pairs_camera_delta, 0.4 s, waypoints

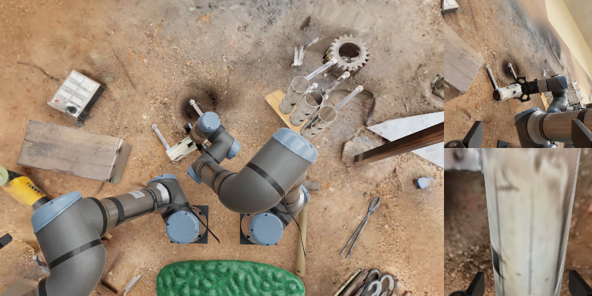R -139 -30 1250, -30 22 93, 56 83 -1, 87. L -595 247 747, 57 -56 60, 61 -20 -77, 88. Camera 1257, -1 -21 -98

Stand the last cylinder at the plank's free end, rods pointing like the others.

R: position x=-5 y=+4 z=+18 rotation rx=-0.1 ry=+0.1 rz=+0.1 grip=+1 | L: position x=+0 y=+0 z=+0 rotation rx=+0.1 ry=+0.0 rz=+0.0
